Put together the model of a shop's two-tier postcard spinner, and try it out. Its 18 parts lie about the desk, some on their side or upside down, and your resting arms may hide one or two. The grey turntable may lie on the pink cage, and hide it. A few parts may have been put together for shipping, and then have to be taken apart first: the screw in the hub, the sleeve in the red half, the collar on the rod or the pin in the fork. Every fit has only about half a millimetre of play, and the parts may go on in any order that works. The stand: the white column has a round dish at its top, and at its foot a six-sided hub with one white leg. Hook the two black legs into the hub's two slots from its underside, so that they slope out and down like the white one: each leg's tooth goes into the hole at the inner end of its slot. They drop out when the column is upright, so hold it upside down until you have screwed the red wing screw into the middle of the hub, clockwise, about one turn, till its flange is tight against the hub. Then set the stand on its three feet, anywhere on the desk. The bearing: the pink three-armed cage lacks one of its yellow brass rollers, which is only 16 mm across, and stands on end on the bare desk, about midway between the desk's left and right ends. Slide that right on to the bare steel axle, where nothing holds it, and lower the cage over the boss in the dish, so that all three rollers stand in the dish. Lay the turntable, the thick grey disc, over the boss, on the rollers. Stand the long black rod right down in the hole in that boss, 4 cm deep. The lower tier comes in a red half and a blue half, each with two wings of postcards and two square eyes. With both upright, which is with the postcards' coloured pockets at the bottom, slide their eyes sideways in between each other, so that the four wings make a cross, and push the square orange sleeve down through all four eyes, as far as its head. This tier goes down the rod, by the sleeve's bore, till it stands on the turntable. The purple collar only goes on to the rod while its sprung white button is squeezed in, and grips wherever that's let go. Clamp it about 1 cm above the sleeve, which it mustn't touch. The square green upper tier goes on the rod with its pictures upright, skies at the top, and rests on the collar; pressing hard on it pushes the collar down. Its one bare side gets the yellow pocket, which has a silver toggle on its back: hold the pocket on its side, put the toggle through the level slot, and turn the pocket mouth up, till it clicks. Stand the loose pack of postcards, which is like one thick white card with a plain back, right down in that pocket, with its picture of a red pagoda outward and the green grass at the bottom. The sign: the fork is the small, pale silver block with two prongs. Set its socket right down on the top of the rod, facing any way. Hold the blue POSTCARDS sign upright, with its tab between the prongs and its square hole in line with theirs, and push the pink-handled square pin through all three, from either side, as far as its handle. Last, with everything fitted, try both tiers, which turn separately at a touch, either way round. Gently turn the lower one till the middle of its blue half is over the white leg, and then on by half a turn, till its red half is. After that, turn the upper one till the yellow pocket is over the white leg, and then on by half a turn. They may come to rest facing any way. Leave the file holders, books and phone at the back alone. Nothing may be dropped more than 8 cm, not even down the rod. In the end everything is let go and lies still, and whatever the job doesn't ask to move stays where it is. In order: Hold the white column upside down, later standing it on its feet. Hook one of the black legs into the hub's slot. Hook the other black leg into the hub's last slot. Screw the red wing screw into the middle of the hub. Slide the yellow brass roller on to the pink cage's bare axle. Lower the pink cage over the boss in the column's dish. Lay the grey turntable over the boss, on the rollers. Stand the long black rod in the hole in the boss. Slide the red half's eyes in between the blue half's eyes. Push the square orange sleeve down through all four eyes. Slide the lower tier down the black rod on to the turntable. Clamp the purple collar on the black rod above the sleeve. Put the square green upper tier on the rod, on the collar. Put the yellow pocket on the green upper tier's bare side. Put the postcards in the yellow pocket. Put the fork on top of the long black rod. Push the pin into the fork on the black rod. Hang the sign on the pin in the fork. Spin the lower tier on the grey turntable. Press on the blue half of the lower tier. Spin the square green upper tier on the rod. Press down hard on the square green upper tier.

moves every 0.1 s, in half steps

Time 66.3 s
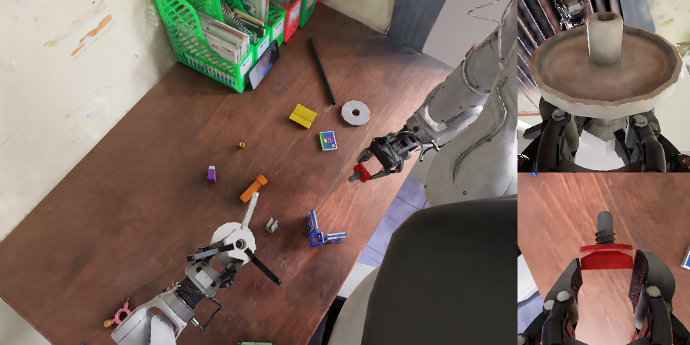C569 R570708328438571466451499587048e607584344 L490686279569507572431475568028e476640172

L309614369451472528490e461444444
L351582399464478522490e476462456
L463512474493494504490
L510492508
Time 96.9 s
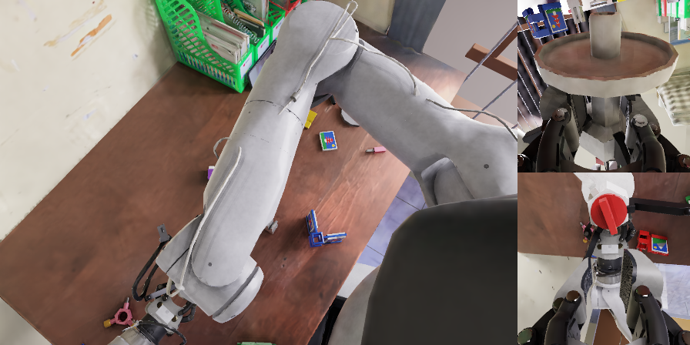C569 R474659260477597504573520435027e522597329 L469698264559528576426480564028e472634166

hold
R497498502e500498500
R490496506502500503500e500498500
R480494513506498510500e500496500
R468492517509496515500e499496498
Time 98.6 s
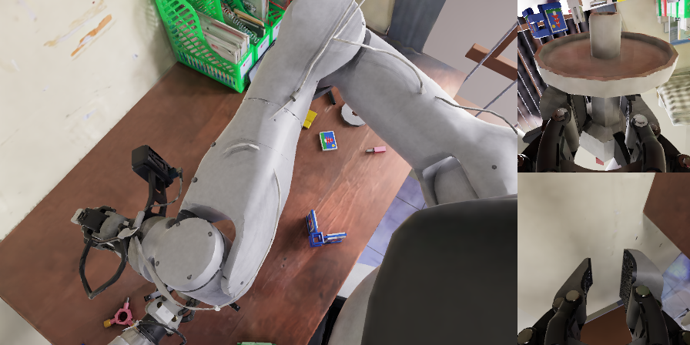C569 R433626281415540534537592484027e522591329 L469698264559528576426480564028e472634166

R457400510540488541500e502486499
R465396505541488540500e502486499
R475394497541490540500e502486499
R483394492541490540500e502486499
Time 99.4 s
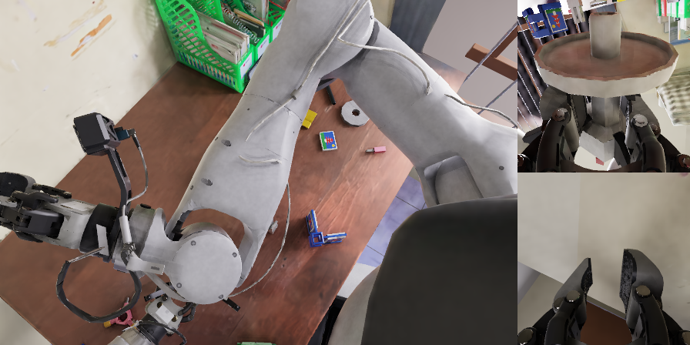C569 R427582276409466522478588543027e523585328 L469698264559527576426480564028e472634166

R524420462538494535500e503486498
R530426461535494535500e504488500
R533436458534496533500e504488500
R535446457533496531500e503488498
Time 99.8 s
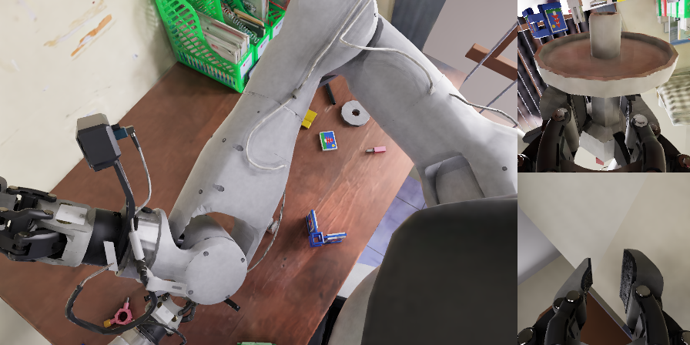C569 R434567267420440507456565561027e523583328 L469698264559527576426480564028e472634166

R536454459531496528500e504490500
R535462462527498525500e504490500
R533468466524498523500e502492499
R531474469521498520500e502492499
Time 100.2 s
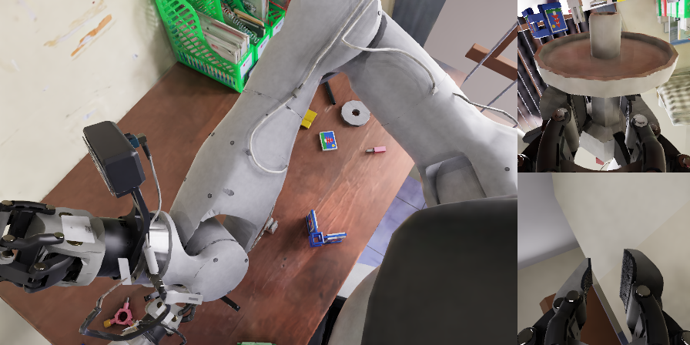C569 R442559259433426492444544571027e524582327 L469698264559527576426480564028e472634166

R526480474518498517500e503494501
R522486479514498515500e502496499
R515492486511500510500e502496499
R508496490506500506500e502496499
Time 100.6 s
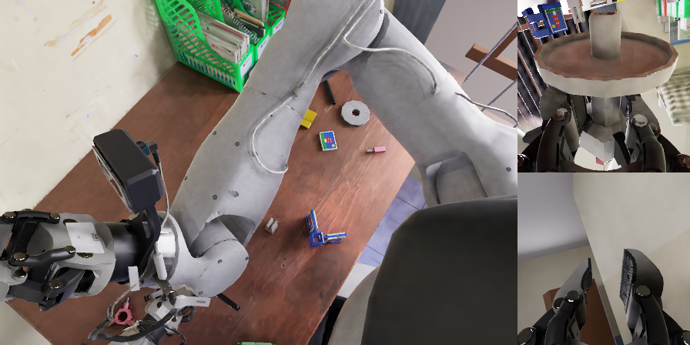C569 R446556255440421485440532573027e524581327 L469698264559527576426480564028e472634166

R502498496e500498500
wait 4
R502500499e501498502
R506498499504500502500e504498502
R510494496506500506500e505498504
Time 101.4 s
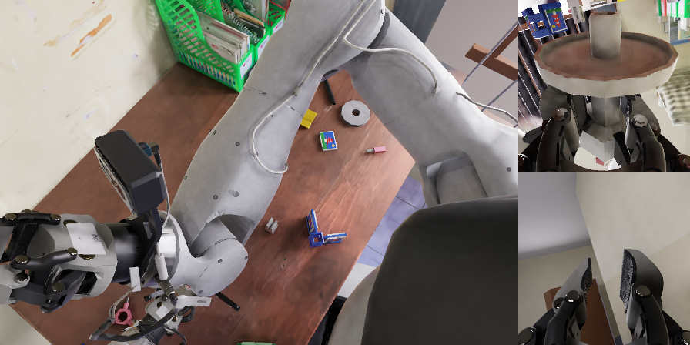C569 R447556254442420483439529574027e524580328 L469698264559527576426480564028e472634166

R515492498508500509500e506496506
R521490496512500512500e509496506
R526488496514502515500e511494510
R531486493515502517500e511494510
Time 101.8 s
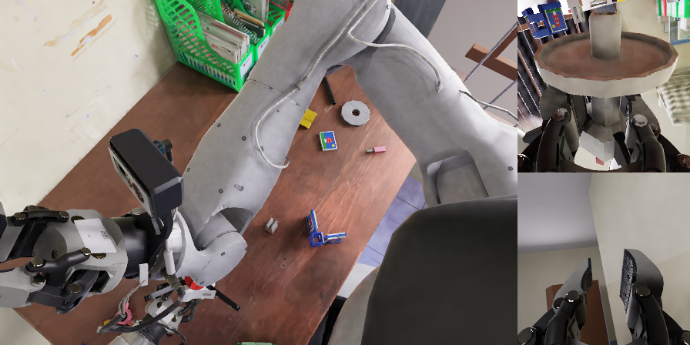C569 R452553253450417476437516576027e526579329 L469698264559527576426480564028e472634166

R534488491517500520500e513494510
R541490491521500522500e517492513
R543494490522502524500e518492515
R548494490523502526500e521492515
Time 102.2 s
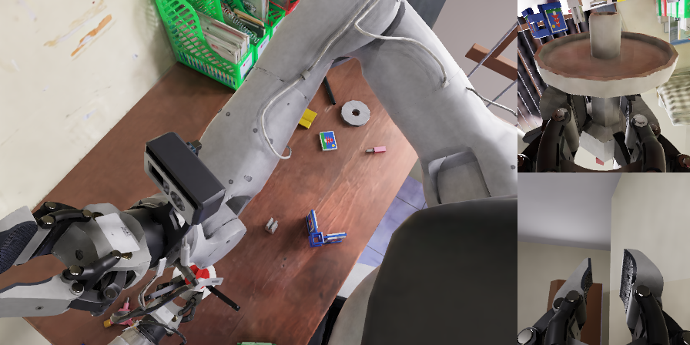C569 R461552250465414463436494577027e529578331 L469698264559527576426480564028e472634166

R551500487526502526500e522492517
R554506488528502527500e525490518
R558514488529502529500e527490517
R560520487529502532500e527492517
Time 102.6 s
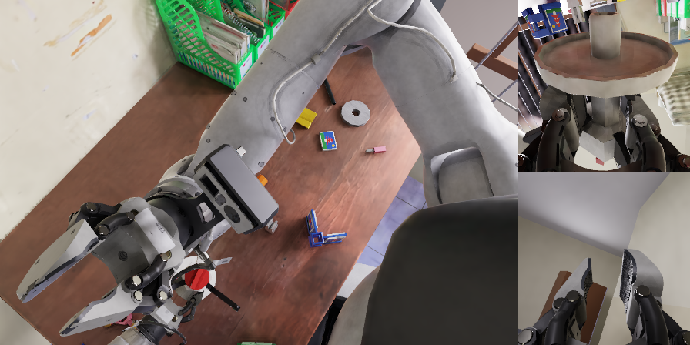C569 R473554247483418446441464573027e534576334 L469698264559527576426480564028e472634166

R560528487532502532500e527494517
R561536488534502533500e530494519
R561542493533502534500e532494518
R560550494533500534500e531494516
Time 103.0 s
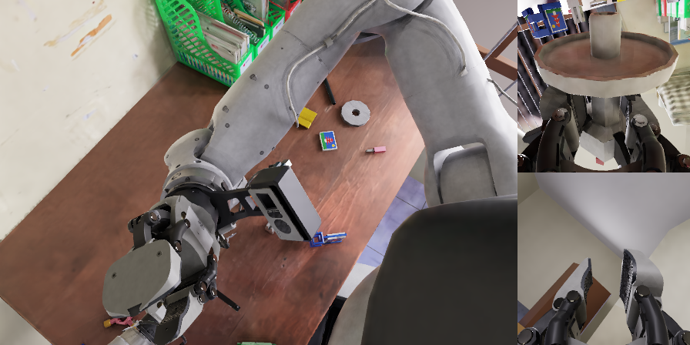C569 R487562243502432427454434560027e540575338 L469698264559527576426480564028e472634166

R556560496534500533500e531494516
R555568501535500535500e534496517
R554574507535500535500e537496517
R550578512535500535500e537498517
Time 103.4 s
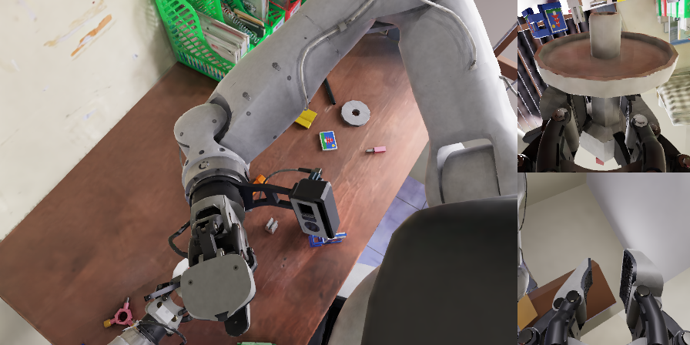C569 R499578243518456412474411538027e546574341 L469698264559527576426480564028e472634166

R547582516535500535500e537498517
R543586520534498533500e537500515
R540590527536498532500e535500516
R534592533535498530500e537502515
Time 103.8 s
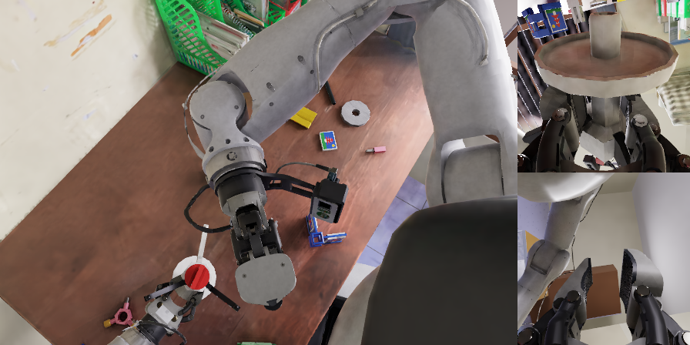C569 R508598247528488405497401512027e553574344 L469698264559527576426480564028e472634166

R533592538533496531500e536504513
R529592543533496531500e533504512
R527592547534494528500e535506511
R523590552533494527500e532508511
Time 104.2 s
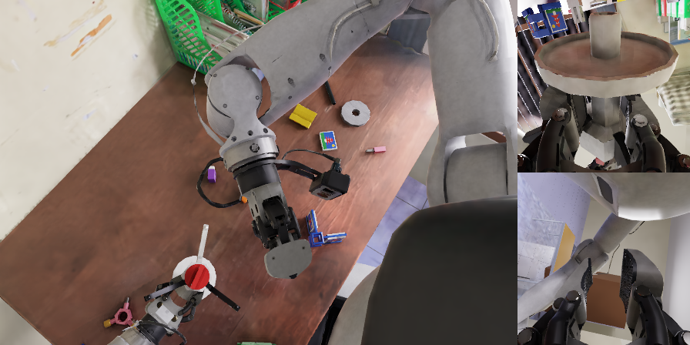C569 R514618257532519407519403486027e560575346 L469698264559527576426480564028e472634166

R519586554530494526500e532508511
R518582557530494526500e534508510
R516578561529492524500e531508509
R513572560528492523500e529510508
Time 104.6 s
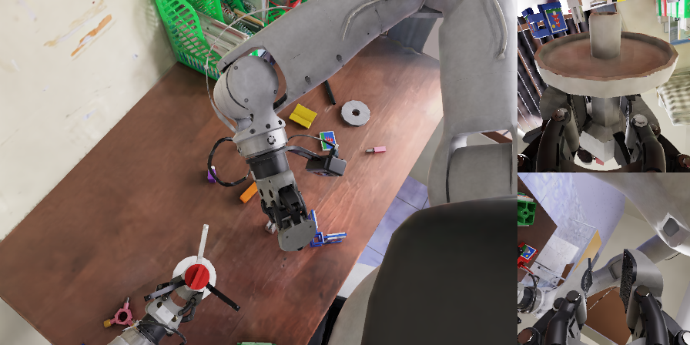C569 R518637270531546417537414466027e566577348 L469698264559527576426480564028e472634166

R511568559526492519500e528510507
R511562559526492519500e528510507
R509560560525492518500e526510505
R507552557522492517500e525510506
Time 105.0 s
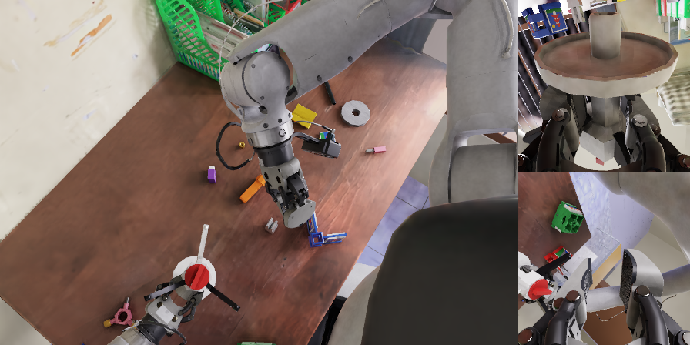C569 R519650283528565430551428453027e571578349 L469698264559527576426480564028e472634166

R506548555521492515500e522510505
R505542551520492514500e521510504
R505538546518494510500e518510503
R504532540515494509500e517510504
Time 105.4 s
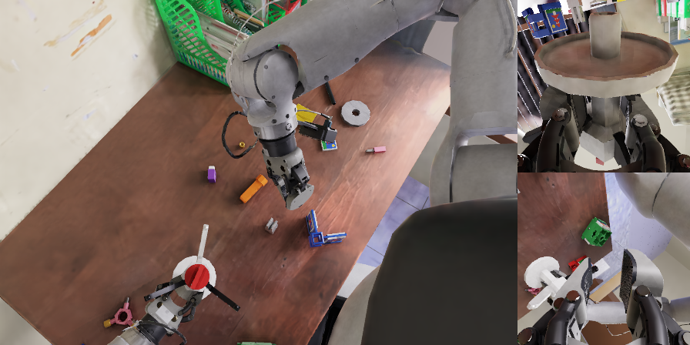C569 R520659294525578442560440446027e575580350 L469698264559527576426480564028e472634166

R501528537513494510500e515508502
R503524531511494510500e513508502
R502518527509496506500e511506503
R503514520508496505500e508506502
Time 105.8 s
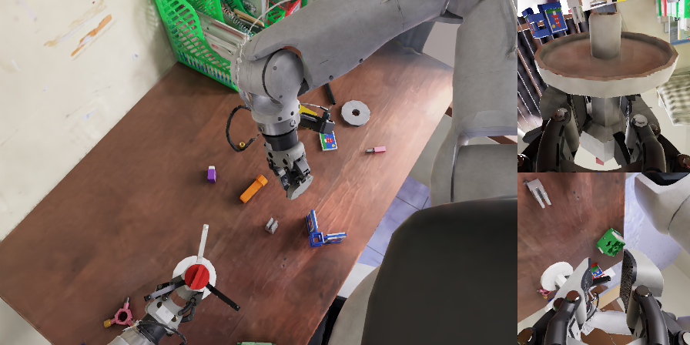C569 R520664301523584450565449444027e577582351 L469698264559527576426480564028e472634166

R501510513505498504500e506504501
R501504506e503502501
Re500502500
hold
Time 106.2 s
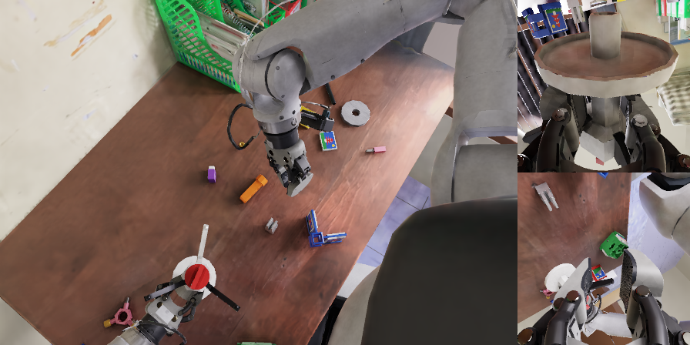C569 R521665303522585452566450443027e578582351 L469698264559527576426480564028e472634165

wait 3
L496484505506498510490
L490468511514494519490
L487468513520492525490
L487480513521490530490
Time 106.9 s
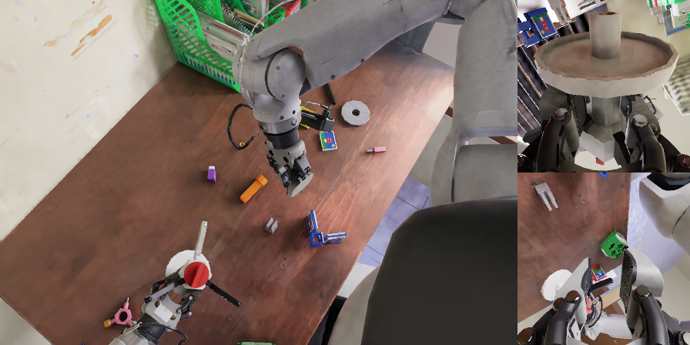C569 R521665303522585451566450443027e578582351 L467693267551527582428462558028e471633160

L488490512520490532490
L490494511519490531490
L488496512517490532490
L487496513515490533490
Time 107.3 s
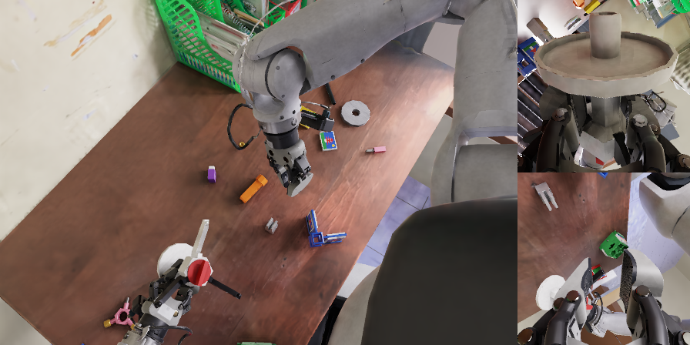C569 R521665303522585451566450443027e578582351 L464692270538526589436439546028e473633155

L488496515514490534490
L488496515514490534490
L490498513514490534490
L487500513512490535490
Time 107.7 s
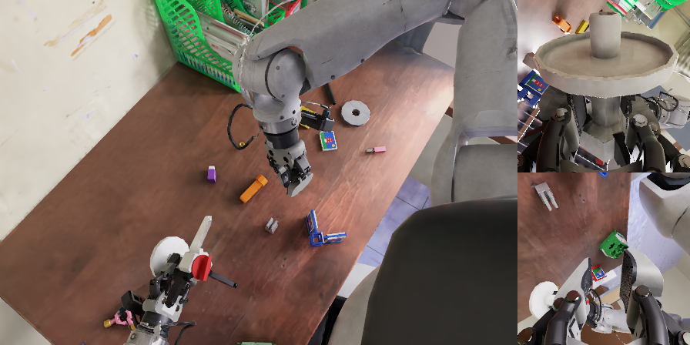C569 R521665303522585451566450443027e578582351 L461691273524525594451420534028e474634152

L487498513510490536490
L488498515509488534490
L490500513508488535490
L491502512508490535490
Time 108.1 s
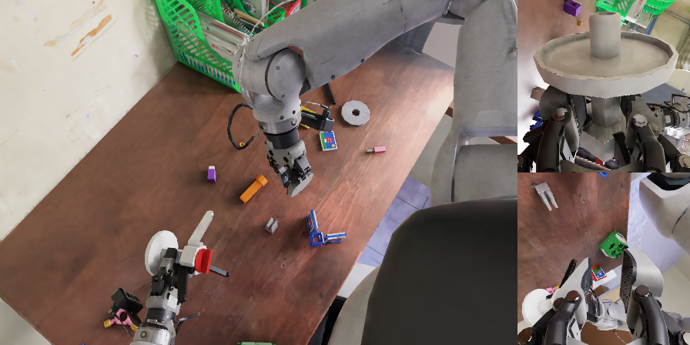C569 R521665303522585451566450443027e578582351 L458690276510523597472407525028e474635151

L490502513506490536490
L488502515503488536490
L493500516503490536490
L494498518503490536490
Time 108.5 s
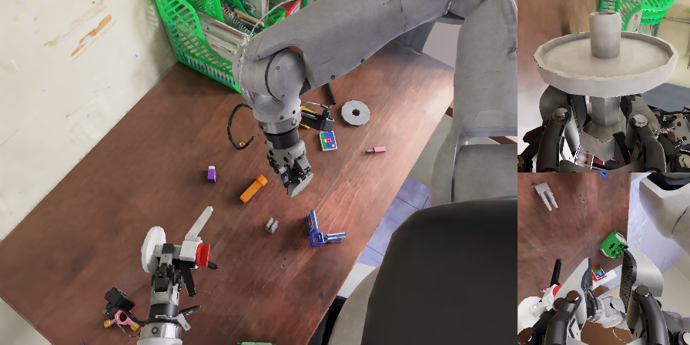C569 R521665303522585451566450443027e578582351 L454690279496521598496402521028e475635152

L492500517503488536490
L493498519503488536490
L492500517500488535490
L492498517499488536490
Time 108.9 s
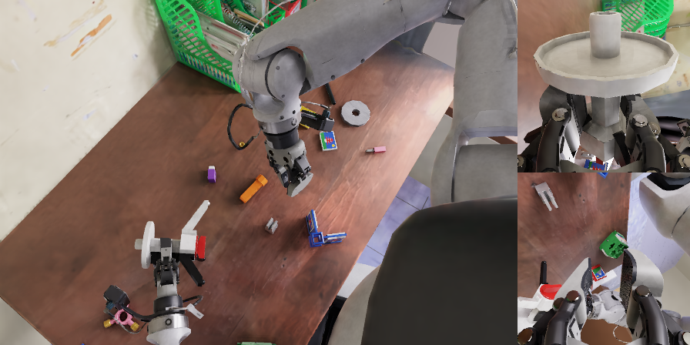C569 R521665303522585451566450443027e578582351 L451690282481518597520404522028e475637154

L492500517496488535490
L494500518496488535490
L493498519496488535490
L492498517494488536490
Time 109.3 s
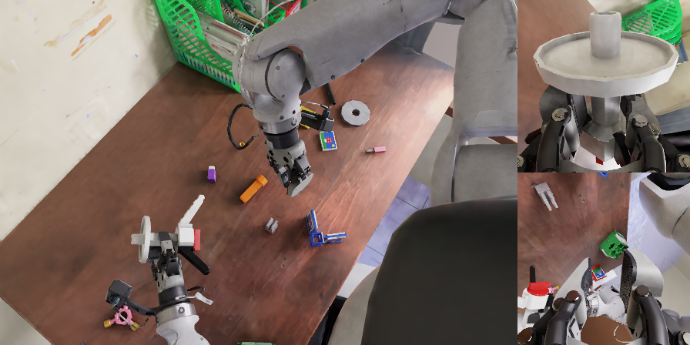C569 R521665303522585451566450443027e578582351 L448690285468515593542414528028e475638159

L489500516491486536490
L489500516491486536490
L490498518490486534490
L492500517490486534490
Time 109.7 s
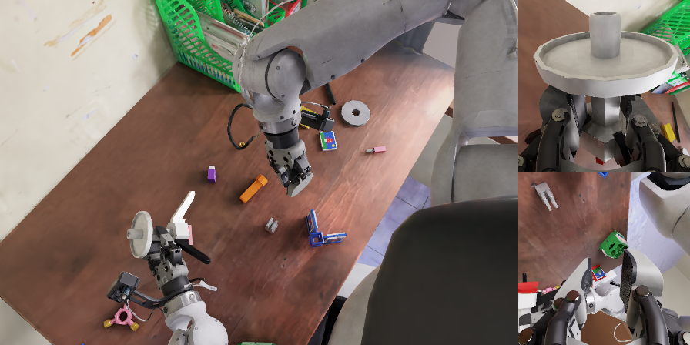C569 R521665303522585451566450443027e578582351 L445690287454512588558429540028e475640165

L492498517490486534490
L492500517488486533490
L490500518488484533490
L491498520487484532490
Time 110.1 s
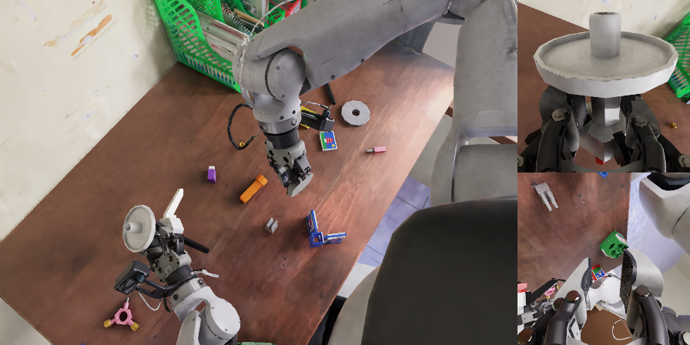C569 R521665303522585451566450443027e578582351 L442690290442508581567449553028e477642173

L493500519484484531490
L492498517485484533490
L492500517484484531490
L492502517481484530490
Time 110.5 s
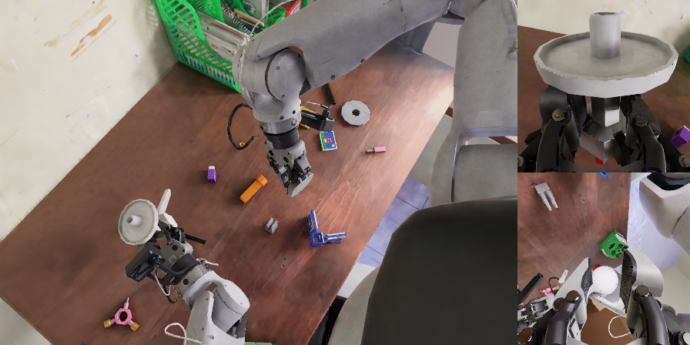C569 R521665303522585451566450443027e578582351 L439691293431505572568471568028e480644182

L492502517481484530490
L492504517481484530490
L497508514488488522490
L502508511493494511490
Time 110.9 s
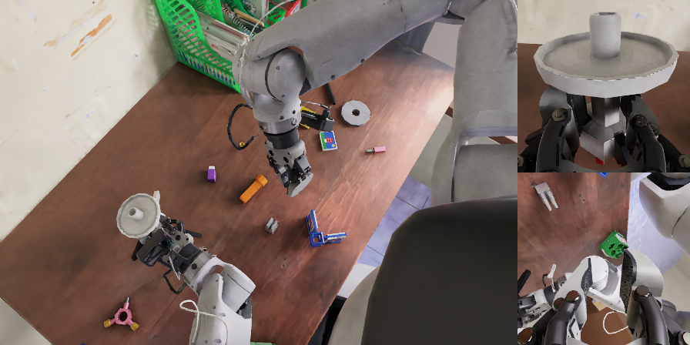C569 R521665303522585451566450443027e578582351 L437693296423501564564490576028e485646191

L500510504494496509490
L499510506495496510490
L500510507495496510490
L501506506495496510490
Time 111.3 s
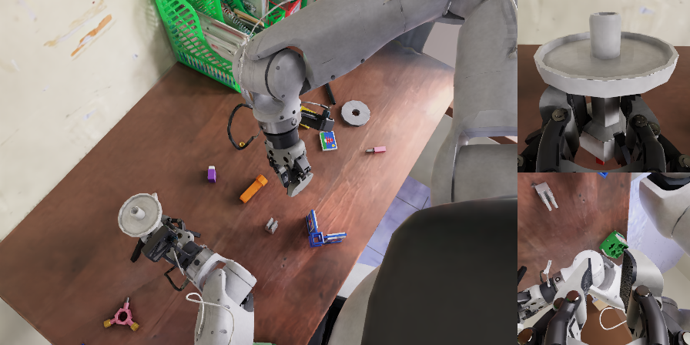C569 R521665303522585451566450443027e578582351 L436696296421501561561496579028e489647195

L502500503497498507490
L502498503
L502496503
L504496502
